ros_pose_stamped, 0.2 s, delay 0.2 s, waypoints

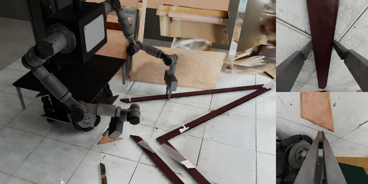R 190 -185 47, -62 -2 -78, 27 -94 -19, 0. L 432 361 16, -8 -5 -100, 51 -86 0, 47. Camera 781 -1243 1166, -28 78 -56, 94 34 0
right_pose: {position: {x: 0.1897, y: -0.1853, z: 0.0471}, orientation: {x: -0.930, y: -0.162, z: 0.326, w: 0.046}}
right_gripper: {position: 0.0000}
left_pose: {position: {x: 0.4317, y: 0.3611, z: 0.0156}, orientation: {x: 0.963, y: 0.267, z: -0.042, w: 0.012}}
left_gripper: {position: 0.0470}

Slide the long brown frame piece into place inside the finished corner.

right_pose: {position: {x: 0.1898, y: -0.1860, z: 0.0466}, orientation: {x: -0.931, y: -0.158, z: 0.326, w: 0.045}}
left_pose: {position: {x: 0.4504, y: 0.3231, z: 0.0206}, orientation: {x: 0.952, y: 0.300, z: -0.029, w: 0.051}}
left_gripper: {position: 0.0301}
